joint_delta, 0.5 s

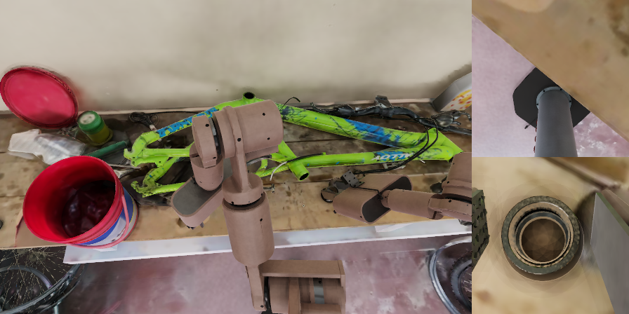R joints -37 108 26 -58 22 74 37, 491 86 43, 44 23 -87, 48 -88 0, 45. L joints -129 -106 85 -103 25 138 -29, 431 420 132, 2 1 -100, 67 -74 0, 81. Camera 257 399 734, 45 -6 -89, -7 -100 3

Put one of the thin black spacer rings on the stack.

R491481472413476535555509 L500500500500500500500499
